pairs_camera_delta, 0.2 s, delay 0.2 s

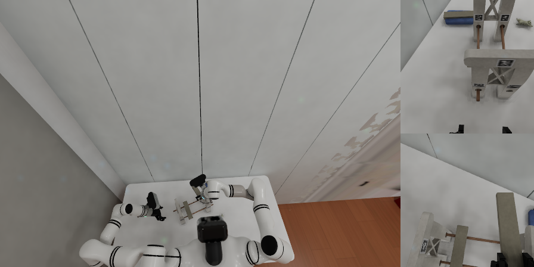R 3 401 1149, -19 39 90, 84 -40 35, 29. L -246 516 1163, 36 42 83, 40 73 -55, 61. Camera 1355, -2 -66 -75

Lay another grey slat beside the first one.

R: position x=-19 y=+61 z=+15 rotation rx=-0.2 ry=+2.5 rz=+2.2 grip=-29 | L: position x=+0 y=+0 z=+0 grip=+1
